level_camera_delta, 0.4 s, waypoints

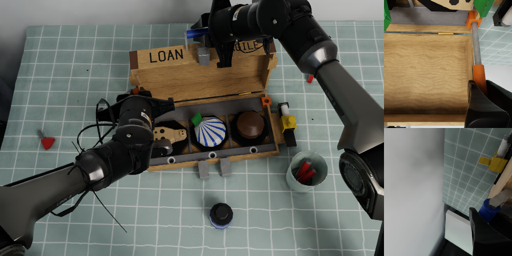R -3 647 465, -55 75 38, 10 51 -85, 16. L -132 721 369, -10 64 76, -99 0 -13, 14. Camera 849, -3 93 38, 100 3 0

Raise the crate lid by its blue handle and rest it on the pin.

R500500500500500500484 L501509500499501500486
